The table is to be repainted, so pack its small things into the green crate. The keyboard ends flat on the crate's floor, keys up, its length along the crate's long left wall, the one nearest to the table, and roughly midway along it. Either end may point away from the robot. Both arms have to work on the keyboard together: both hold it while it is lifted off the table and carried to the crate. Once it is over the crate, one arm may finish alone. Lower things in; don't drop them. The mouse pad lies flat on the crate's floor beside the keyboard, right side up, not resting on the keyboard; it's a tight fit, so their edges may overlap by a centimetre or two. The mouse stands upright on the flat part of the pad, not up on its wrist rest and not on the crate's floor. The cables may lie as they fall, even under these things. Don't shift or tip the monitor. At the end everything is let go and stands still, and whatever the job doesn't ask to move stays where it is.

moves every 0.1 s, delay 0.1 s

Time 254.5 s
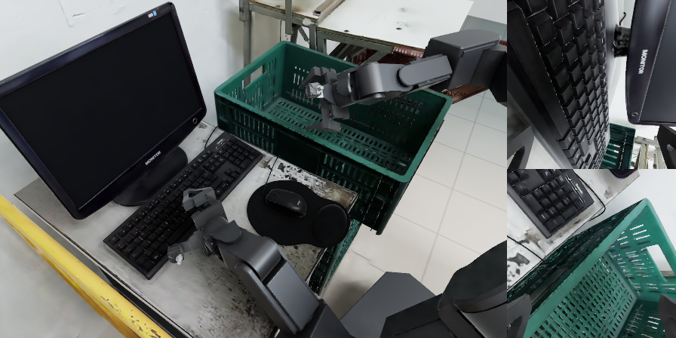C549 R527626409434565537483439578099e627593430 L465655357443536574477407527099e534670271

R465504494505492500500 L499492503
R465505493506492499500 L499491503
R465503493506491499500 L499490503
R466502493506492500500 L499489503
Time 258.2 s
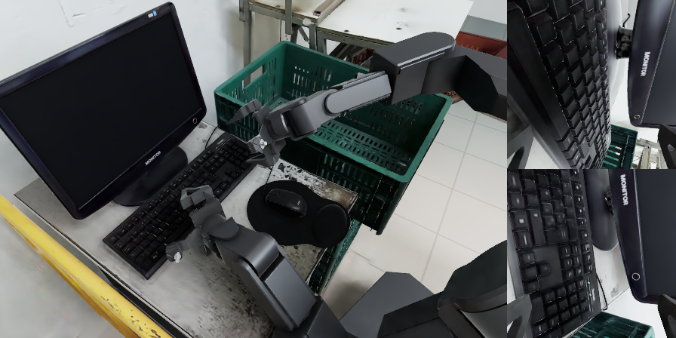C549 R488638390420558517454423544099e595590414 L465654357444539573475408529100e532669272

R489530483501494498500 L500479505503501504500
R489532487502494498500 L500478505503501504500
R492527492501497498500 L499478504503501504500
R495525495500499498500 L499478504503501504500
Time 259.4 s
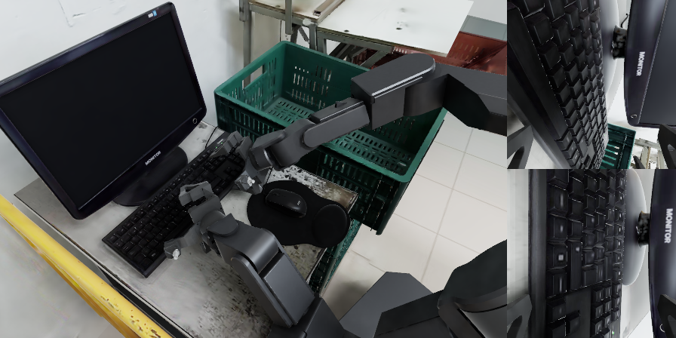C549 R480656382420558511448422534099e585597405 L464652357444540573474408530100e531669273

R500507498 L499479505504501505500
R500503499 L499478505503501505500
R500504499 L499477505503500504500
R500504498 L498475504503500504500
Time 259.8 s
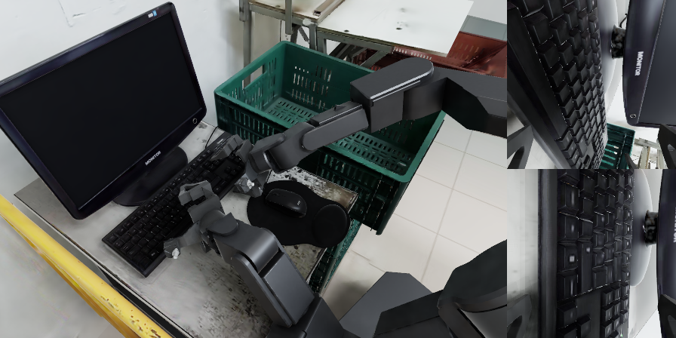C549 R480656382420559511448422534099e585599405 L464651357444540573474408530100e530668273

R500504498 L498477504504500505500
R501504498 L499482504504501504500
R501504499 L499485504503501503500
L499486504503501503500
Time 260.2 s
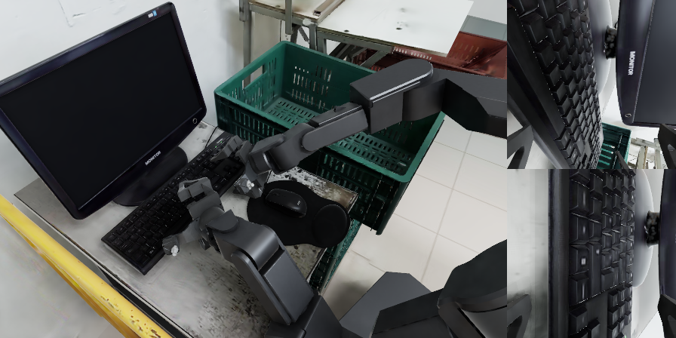C549 R480657382420559510448422535099e585599405 L464649357444539573475408530100e529668274

L499486504503500503500
L499487504503500503500
L499487504503500503500
L499487504503500503500
L499487504503500503500
L499487504503500503500
L499487504503501503500
L499487504503500503500
L499487504502500503500
R494501500503500503500 L499487504503500503500
R488501501505501507500 L499487504503500503500
R487502501506501508500 L499487504503500503500
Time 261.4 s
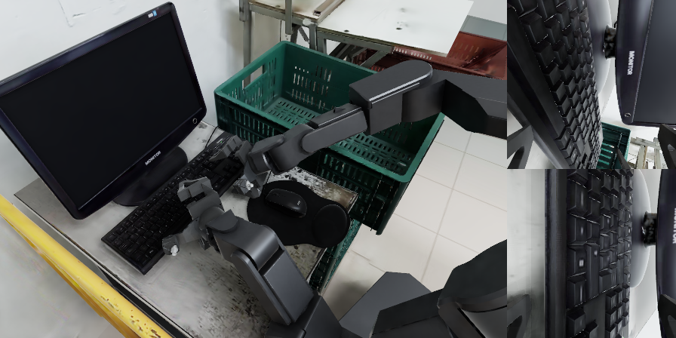C549 R477656382417554512452419533099e584601404 L464649357444538573475408530100e529668274

R489503502507501508500 L499487504503500503500
R490501505507501508500 L499487504503500503500
R489500505507500508500 L499487504503500503500
R493500504505500505460 L499488504502500503500
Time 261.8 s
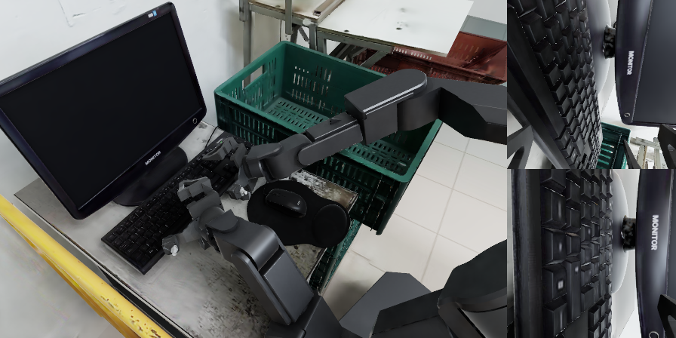C549 R473656382411542517463411525099e582604400 L464648357443538573476408529100e529668274

R498501503502501501460 L499489504502500502500
R499497504501501501460 L500490504502501502500
R498495504501501501460 L500493503
R497492505501501501460 L500497503
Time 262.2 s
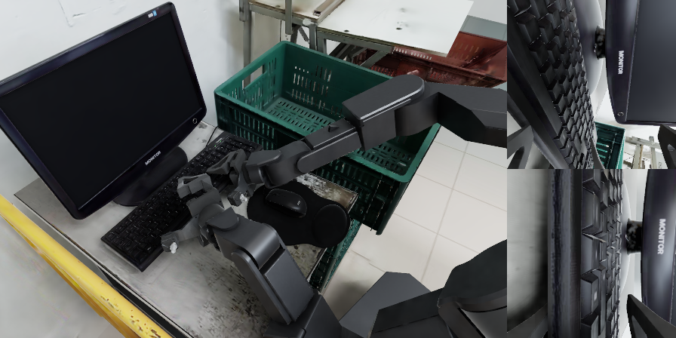C549 R473660381411543516462411525036e581605399 L464644357442535574479406527100e528667275

R497490506501501502465 L500502502
R498494505501500501472 L502508501
R500499504500500500474 L503512500498500497500
R500499505500501500474 L503512500498500497500
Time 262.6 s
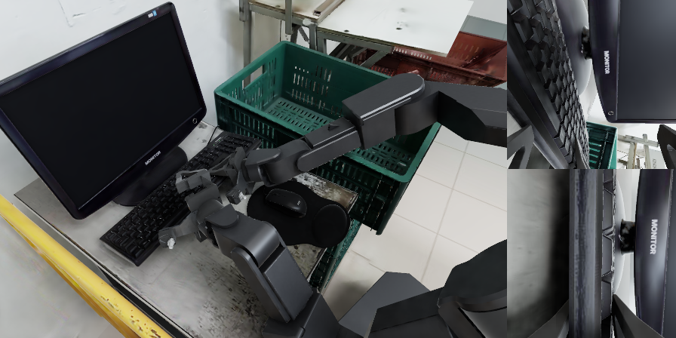C549 R472657382410541517464410524027e581605399 L463641358442532575481405525099e528667275

R500499504501501500474 L503512500498500497500
R500499503 L502509501
R500498503 L502509501
R499498503 L502508501
R499498502 L501508500
R499498502 L507512495
R499498503 L514516491
R499498503 L510519485500500495486
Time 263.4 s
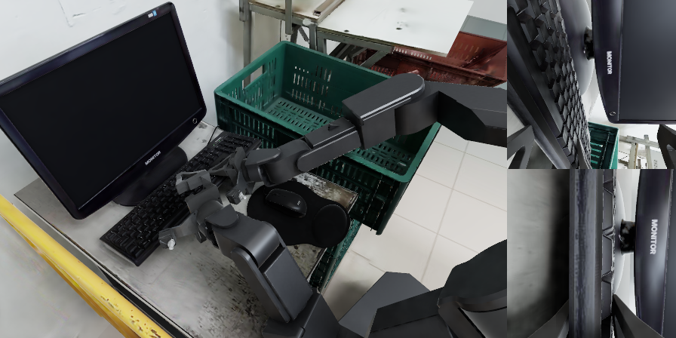C549 R472657382410541517464410524027e581605399 L463644357442534574480406527099e528667274

R500498503e503504502 L504510486503500492486
R500500503e503505502 L496500488505499492477
L495500489504499491487
R501503497 L488504502503499495493
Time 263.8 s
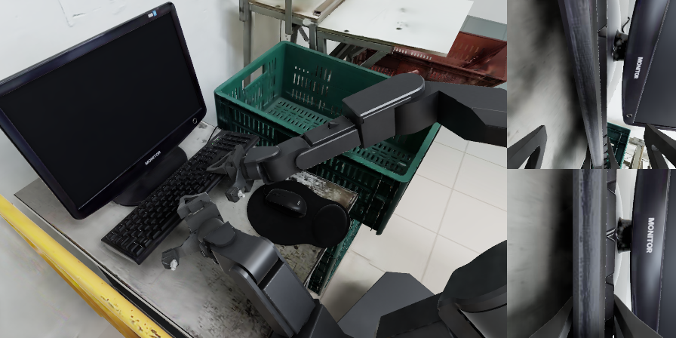C549 R472656383410541518463410523026e582605399 L464653350448543574465410528069e531669271

R501503497 L481502514503499500500
R501502497 L480504522
R500501498 L483505522
R500501497 L489502516
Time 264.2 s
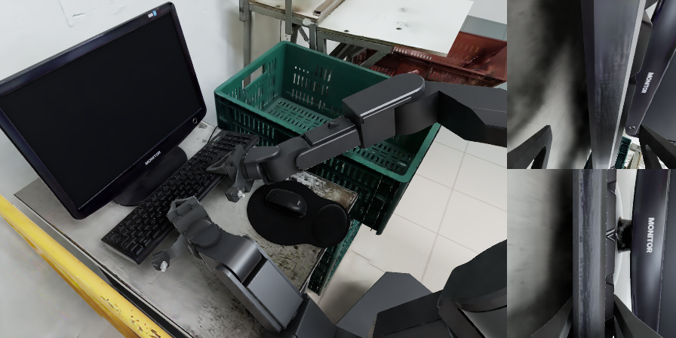C549 R472656383411541518463410523026e582605399 L457657355447543574464411526069e529668273

R501501498 L496497509502501501460
R501501498 L499491506502501502460
R500501497 L500489505502500502460
R500501497 L502494503501500501464
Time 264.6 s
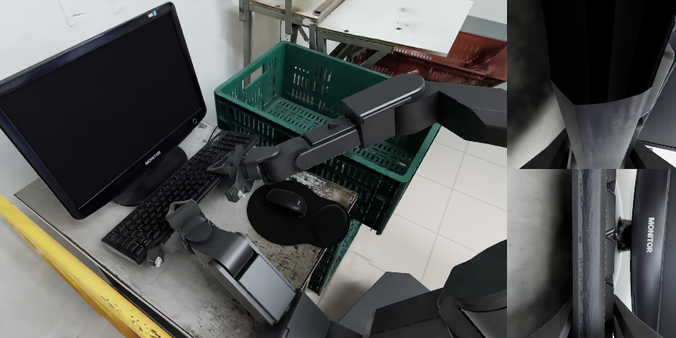C549 R472656383410541518464410523026e582605399 L455656357447541574465410525026e528667275

R501501498 L504499502501501500475
L504498502501501500475
R500501497 L504499501500500500475
R500501497 L504499501
R501501498 L503499502
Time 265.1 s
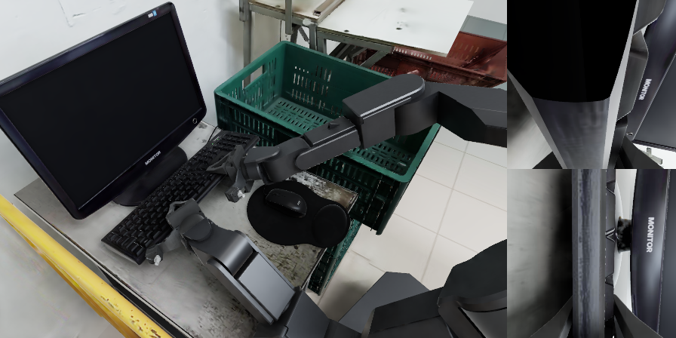C549 R472656383410541518464410523026e582605399 L455656357447541574465410525026e527667276

L503500501
R500501498 L503500501
R505493494500499501490 L507492499501501501490
R509486492 L511485496502501502490
R511480490501499502490 L514479494503501503490
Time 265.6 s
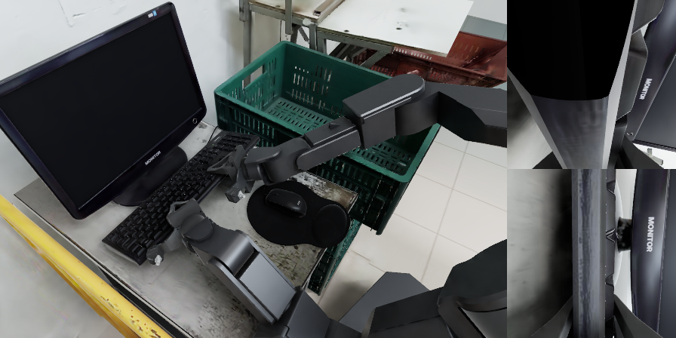C549 R474656382411541519464410524026e583605400 L456656357447542574464410526026e528667276

R510476488502498503490 L513473492503500504490
R504478491502498504490e506495508 L507475495503500505490
R500481495502498503490e503496505 L502479500504501505490
R499490498 L501488501503501503490
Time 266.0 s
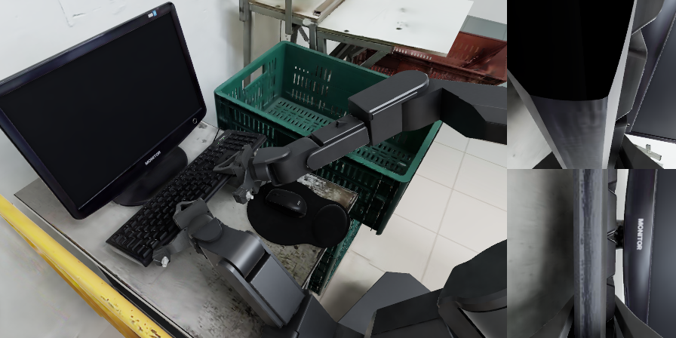C549 R476652380410539519465409522026e585605403 L459651354446541574465409525026e529668275

R500493497 L501491501
R499493498 L501491500
R499493497 L501491501
R499493498 L500491500
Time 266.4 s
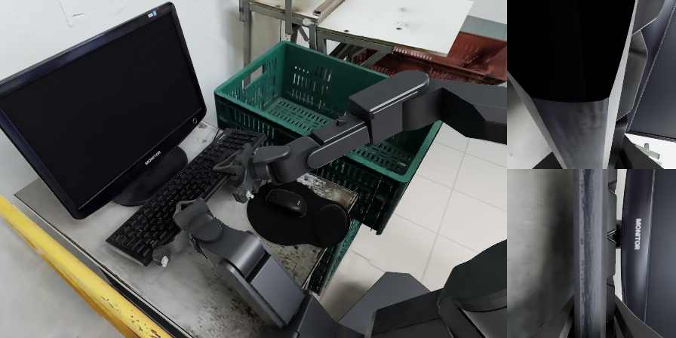C549 R477652380410539519465409523026e585605403 L460651354446540574466409524026e529668275

R499494498 L500492500
R499495499 L500493500
R499497500 L500495500
L499497500
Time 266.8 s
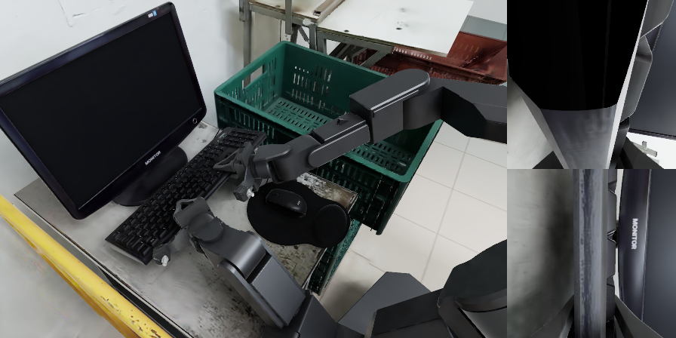C549 R477650380410539519466409522026e585605404 L460650355446539575467409523026e529668275

L499498500
hold
hold
hold
R509483497502499503490 L511481497502499503490
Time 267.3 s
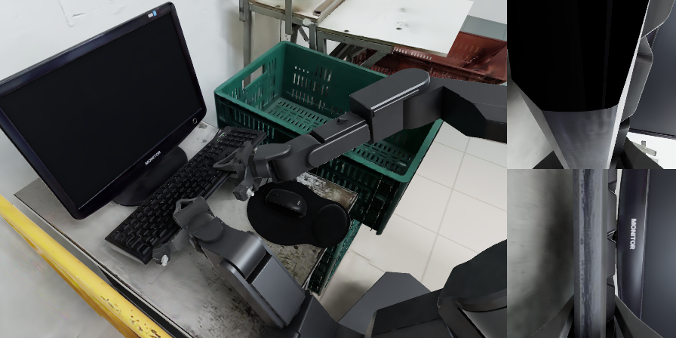C549 R477650380410538519466409522026e586603405 L460650355446538575467409523026e530668275

R519465493504498506490 L521464492504499506490
R526453488505496509490 L528451492507499509490
R528455490505496509490 L530455494507498509490
R532465497505497508490 L533464501507498509490
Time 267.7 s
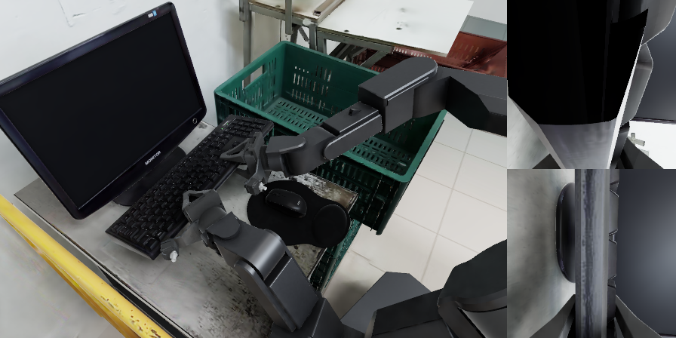C549 R484635378406528519475404516026e592599411 L468634351442529576476405518026e531669277

R535468503506498509490 L535468508507499509490
R536479509505499508490 L536478515506500508490
R535487512505499507490 L534486519506501507490
R530494512504499505490 L530493518505501505490
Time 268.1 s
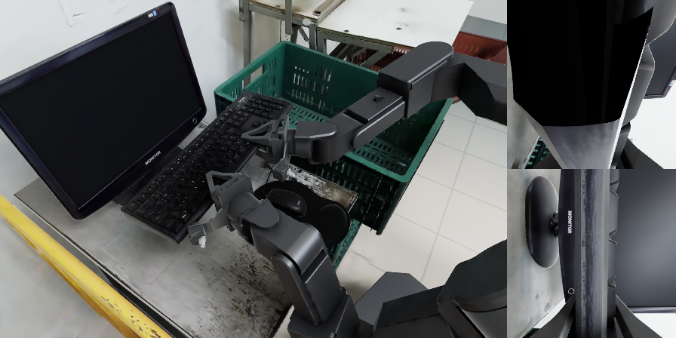C549 R497624382403514521488401507026e602595418 L481623356439514578488401508026e537671281

R530497513503499505490 L530495519504500505490
R531495516504500506490 L530494521504500506490
R533498517504500505490 L531496523504502505490
R533500517503501504490 L530499525503503504490
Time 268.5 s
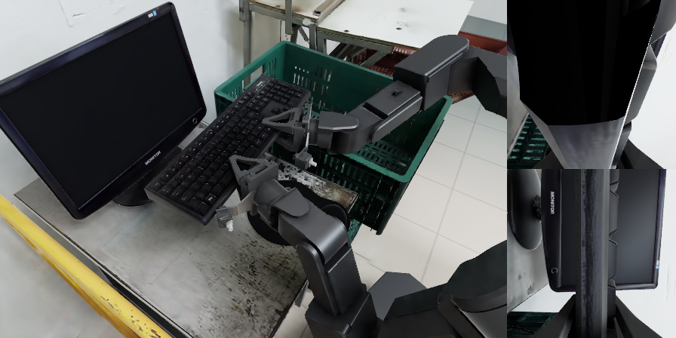C549 R508620389402503522497400501026e613595425 L492619363438503579498400502026e543674285

R532501518503502504490 L530499525503502504490
R531503517503502503490 L528501525502502503490
R531506517502503502490 L527504527502504502490
R532507520501504501490e534510509 L527505530501505502490
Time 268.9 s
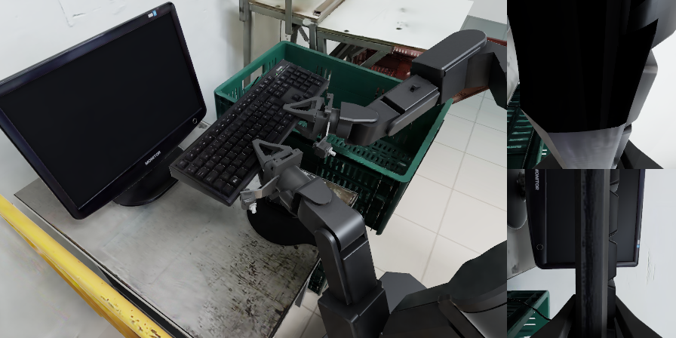C549 R519616397403494525505400495026e625594429 L502616371441493580506400496026e548675288

R530510520500504500490e533510507 L524508530500505500490
R530509522500505501490 L524509532499506500490
R529509522500506500490 L522508533500506500490e498498511
R528510521500506499490 L521508533499506499490e496497511
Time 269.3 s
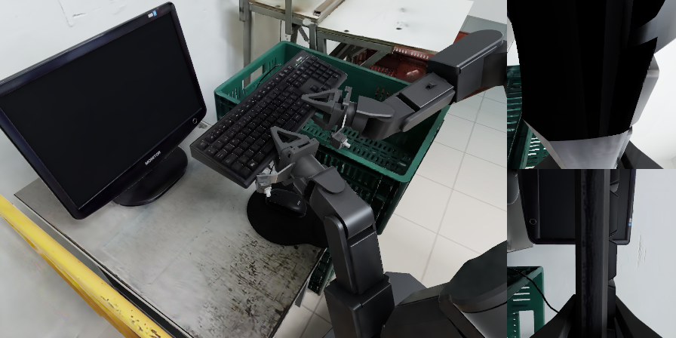C549 R528616404405491530507400493026e635595431 L510616379446490584508401493026e549675291

R529510522500507499490 L521508535498507499490
R529507524500508500490 L521505537499508500490
R528508524500507499490 L520505536499507500490
R528510523499507499490 L521506537498507499490
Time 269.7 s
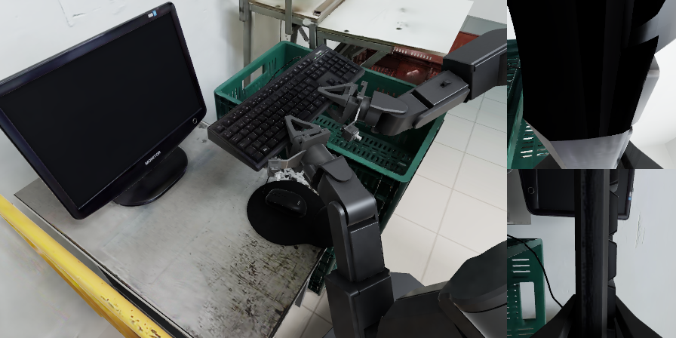C549 R539617414408491539507401492026e646595433 L519617391455489589508401492026e548674295

R529508524500508499490 L522505538499508500490
R527507523500508499490 L521504536499507500490e490492518
R527509523499507499490 L521506537498507500490e488491518
R528509523499507500490 L521505537498508501490
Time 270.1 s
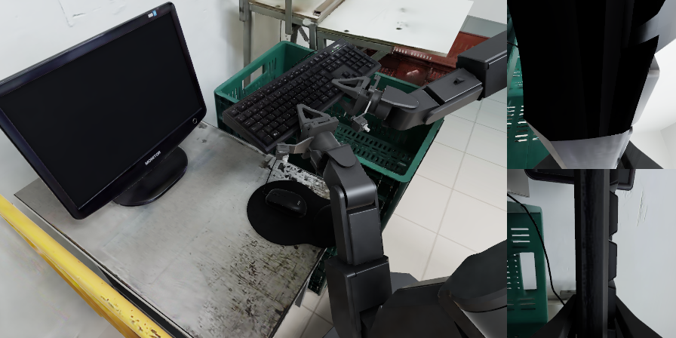C549 R548617422412490547506401490026e655594433 L526617401462489592506401491026e547673300

R527509521499507499490 L521505536498508501490
R527509522499507499490 L521507536498507500490
R529508524500508499490e528504495 L523506538499508500490e491489522
R528509523500508499490 L523505537499508500490e489488522
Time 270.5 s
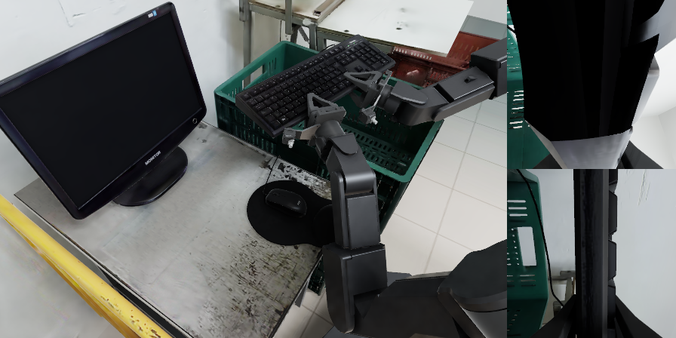C549 R559617432417489555506401489026e665594432 L534618413472488595505401489026e545670306

R517506513499505500490 L514504525498504502535
R506506504 L504503512498501501535
R503505501 L500502507498499501532
R502505500 L497503506499498500511
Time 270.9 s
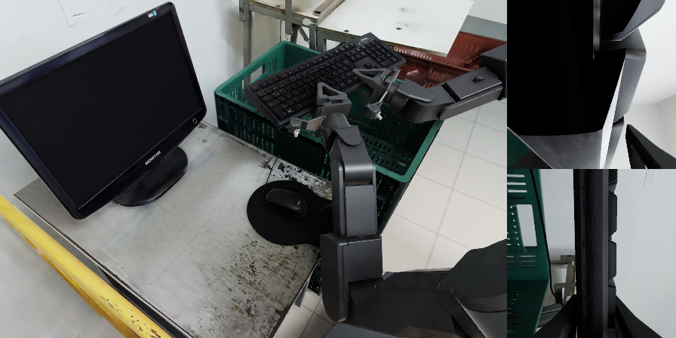C549 R563618436420489559505401489026e669594431 L539618418478488597506401489058e543668310

R502504500 L497502506
R502505500 L497504506
R502503500 L497503505
L497504504
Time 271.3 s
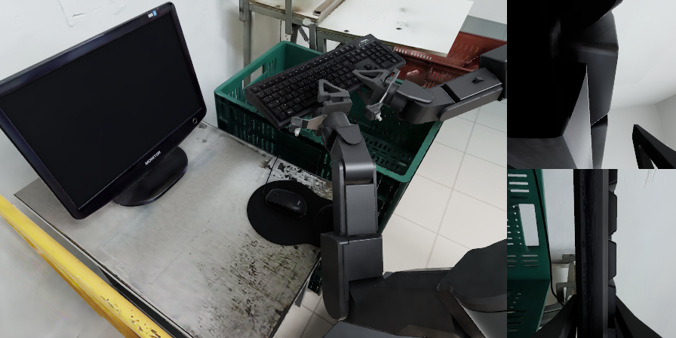C549 R563619436420490559505401490026e669595431 L539618418478487597506401488059e543668310

L497503502
L498502501
L502503486
L506504472
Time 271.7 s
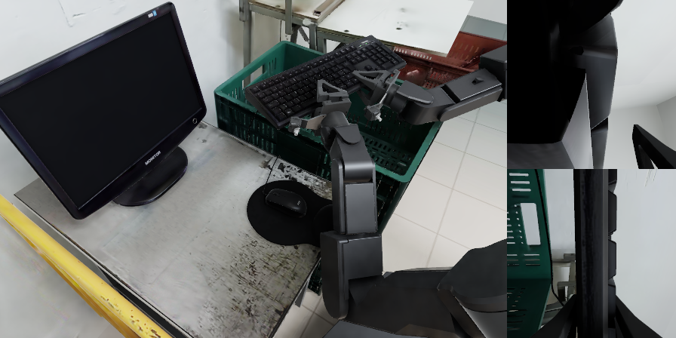C549 R563620436420490559505401490026e670595431 L539619419477489597506401490059e544668309

L508503468
R502493504495500497490 L505507462500499500500e497510467
R505488507489501494490 L498510458498497501500e494509463
R507480508492502496490 L498507462
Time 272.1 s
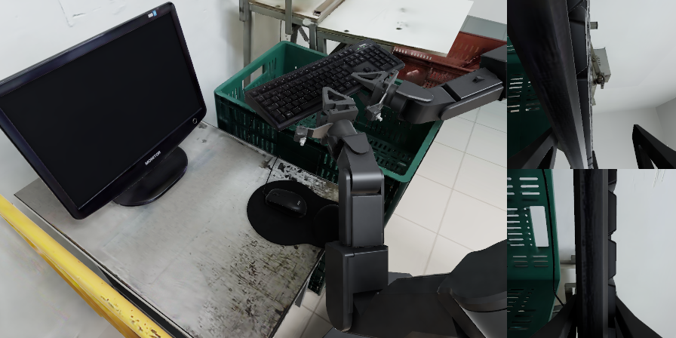C549 R564622436420503560497400501026e671593431 L540619408475489596506401490059e545671304

R506473508494501498490 L494506463500495499512
R505479507491500496490 L486506462499492498512
R507481508492501495490 L483508459498491498508
R507477511493502496490 L480507460498490499513
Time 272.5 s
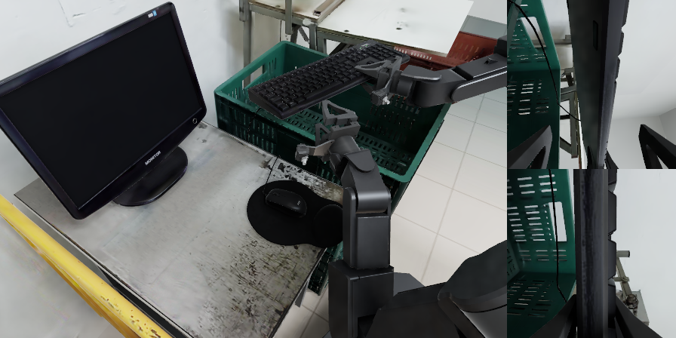C549 R566618438421515560491401513026e675587430 L538621398468491594504400492070e546673296

R505477510492502497490 L479505460498490499512
R506478510492502496490 L477506459498489499507
R504483509496501498490 L484505469499493499500
R504482511496502499490 L484506470498493499512
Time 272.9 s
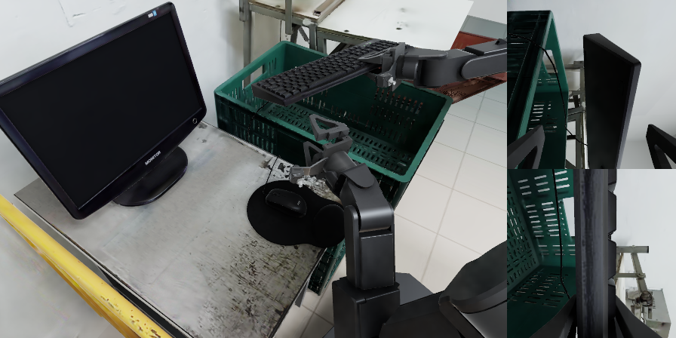C549 R567612440423529557484405527026e679580428 L529623386455494589502400495082e548675287

R506485512493502496490 L480507466498492499512
R507481517492503495490 L476508460498490499507
R506479518496504499490 L485507470498493499500
R505479517496504499490 L486505472498495499507
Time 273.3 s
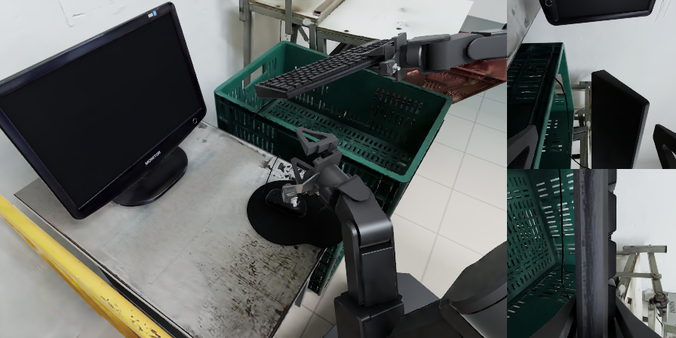C549 R569609442426540554479410538026e681576427 L521625376444498583501400498093e550676281

R506486515492503496490 L482506468498494499507
R506481517492503495490 L475509461497492499505
R504480518496503499490 L486508472497495499500
R503480517496503499490 L485505472498495500500
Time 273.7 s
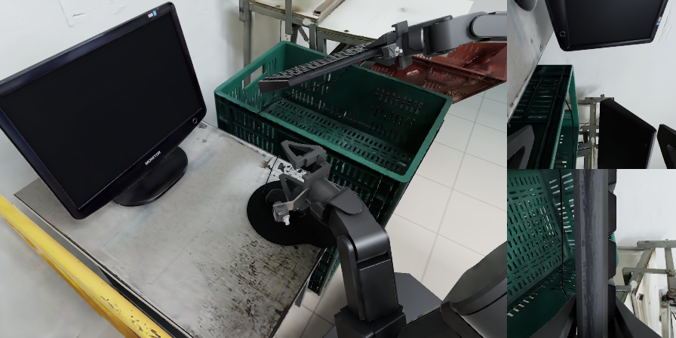C549 R571606445430551550473416548026e682572426 L513628367437501578498400500099e552677275

R504486514492503496490 L482506469498495499500
R504482516491503495490 L475510462497494499500
R502481516495503498490 L485507472497496500500
R500482515496503499490 L485507473497496500500
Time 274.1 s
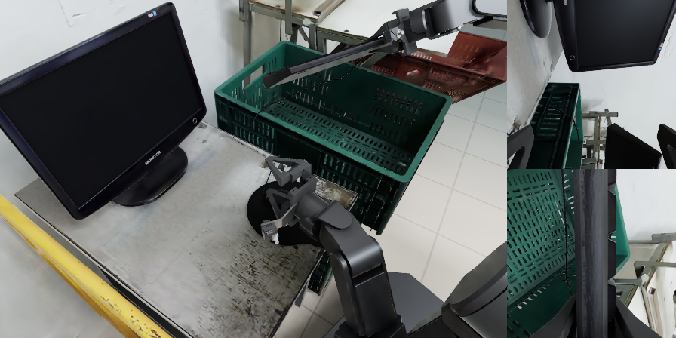C549 R573603448435562544469425558026e681568425 L505630358432505573496400502099e553677269

R502487512492503497490 L482506471498497499500
R502485513490503496490 L475510464496495499500
R501485514495503498490 L483507473497496500500
R501488514495505499490 L484508475497497500500
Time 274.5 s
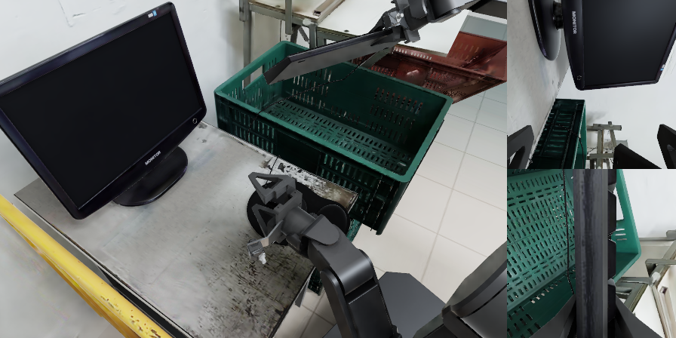C549 R574600451439570538466434567026e679566425 L497632349429507570493400503099e553676262

R502494509492505496490 L481511473496497499500e497493471
R501493508491504496490 L473514465495495499500e497492467
R499490508495503498490 L481513475495497499500
R500492507494504499490 L482514475496496498500
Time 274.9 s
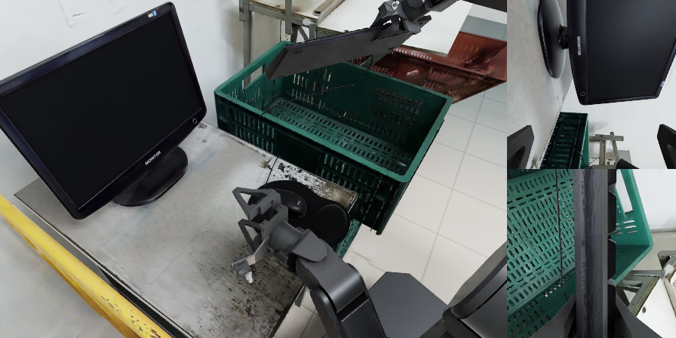C549 R574599452445576534467443575026e677563426 L489634341426509566492400504099e552674256

R500497504492506497490 L480513474496497498500
R498498504491506496490 L472516466495495498500
R497496504494504498490e492499502 L481513475495497498500
R498496504495505499490e494500502 L482513475495496498500e503497488
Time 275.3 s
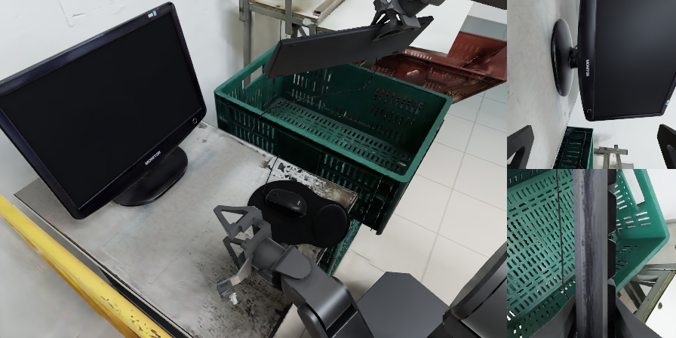C549 R574600452451582528469453583026e674562426 L481637332423512563489401506099e553673251

R498500501492507499490 L480512473496497498500e503497488
R496507497490507498490 L472514466496494497500
R496507498494504498490 L481513475496496498500
R498513497492507497490 L492508486496499499500
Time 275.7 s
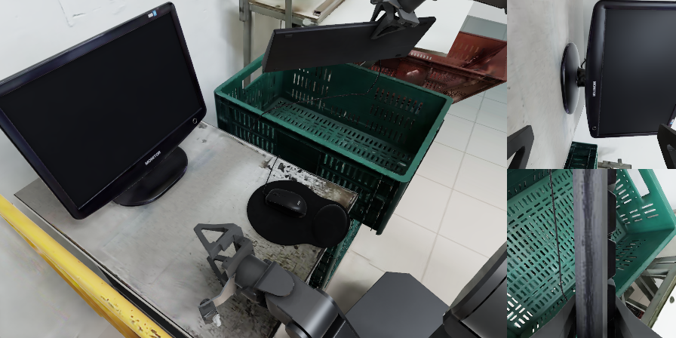C549 R574599452454585526476460589026e672562427 L474640326421515559486401507099e553673250

R498517496489512497490 L500505493497500500500
R496525492489512497490 L501503495e503500497
R495529489490512497490 L501504495e504500498
R496533487491513497490 L501503495
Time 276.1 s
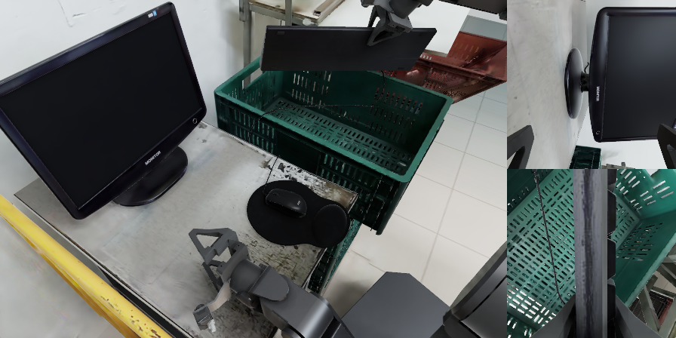C549 R573605452460589523494473596026e670564428 L473641324421516559487401509099e553672249

R496536486493513498490 L501502496
R497539486495513498490 L502502496
R497542485496513499490 L502502497
R497530487497507499490 L501500499
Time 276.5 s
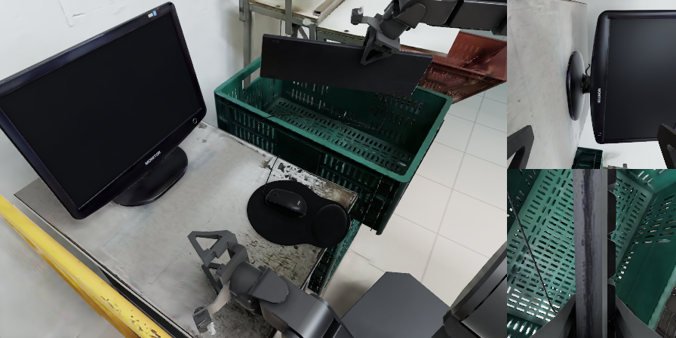C549 R572619449466591525521481596026e666568429 L473642323420517558486401510099e553672248

R497530487497507498490 L501499500
R496532491498512500490
R496530490499508499490
R497532487498507498490
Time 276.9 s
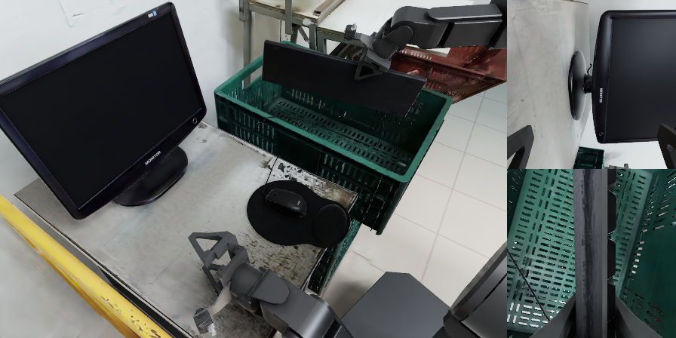C549 R571628447469591528534483592026e663572431 L473642323421517558486402510099e554672248

R496530490498510499490
R495527492499508499490
R497519492499503498490
R497516494499503499490
